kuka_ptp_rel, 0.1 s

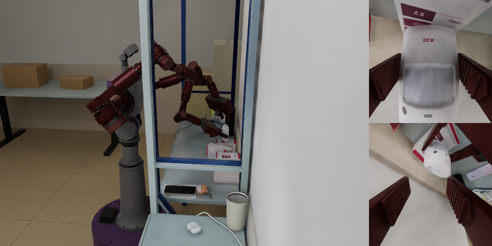R joints 37 109 -39 -69 -45 -38 22, 574 91 210, 35 36 -86, -73 68 -1, 43. L joints -20 90 43 -113 -42 85 38, 574 121 92, 86 19 -47, -22 98 -2, 61. Camera 516 -1775 854, -10 93 -34, 99 10 0

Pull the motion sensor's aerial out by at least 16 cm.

R: PTP_REL {A1 0.01, A2 -0.01, A3 0.05, A4 0.11, A5 0.00, A6 -0.11, A7 -0.05}
R: GRIP(42.2)
L: GRIP(49.3)
